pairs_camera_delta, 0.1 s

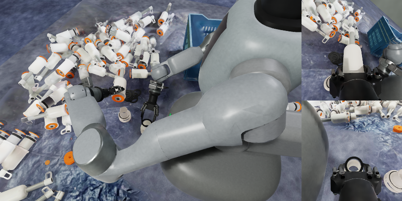R -22 127 1050, -24 95 21, -94 -28 20, 63. L -174 -53 975, 39 -13 91, 87 -29 -41, 65. Camera 1028, 0 -58 -81

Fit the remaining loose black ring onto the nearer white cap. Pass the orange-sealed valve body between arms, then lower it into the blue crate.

R: position x=+0 y=+7 z=+4 rotation rx=+0.0 ry=+0.0 rz=-0.1 grip=-15 | L: position x=+0 y=+0 z=+0 rotation rx=+0.1 ry=+0.0 rz=-0.1 grip=-15
